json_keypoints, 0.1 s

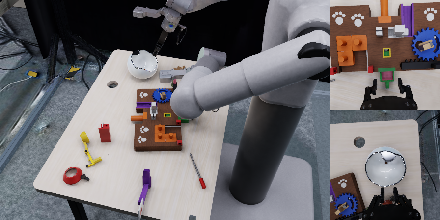R 480 -262 133, 37 -2 -93, -5 -100 0, 23. L 295 -25 58, 27 7 -96, 25 -97 0, 53. Camera 167 853 984, 17 -67 -72, -97 -24 0
{"right": {"points": [435.6, -259.6, 244.6, 481.3, -239.9, 133.3, 478.9, -283.2, 133.1]}, "left": {"points": [262.8, -33.7, 173.6, 304.3, -60.5, 58.3, 285.8, 10.3, 58.4]}}

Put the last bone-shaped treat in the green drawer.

{"right": {"points": [437.8, -259.2, 244.6, 483.5, -239.6, 133.2, 480.9, -283.0, 133.0]}, "left": {"points": [262.9, -33.6, 173.8, 304.3, -60.4, 58.5, 285.9, 10.0, 58.5]}}
